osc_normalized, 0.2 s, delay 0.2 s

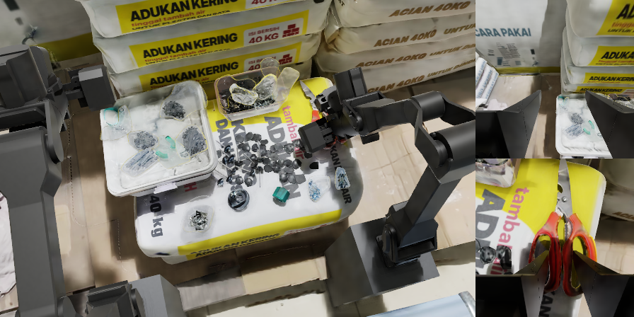R 311 -245 29, 37 7 -92, 19 -98 0, 27. L 357 267 376, 79 0 -62, 0 -100 0, 58. Camera -86 79 1025, 35 -9 -93, -25 -97 0

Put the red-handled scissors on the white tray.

[-0.170, -0.020, 0.195, -0.005, 0.014, 0.053, 0.61, 0.000, 0.000, 0.000, 0.000, 0.000, 0.000, -0.37]
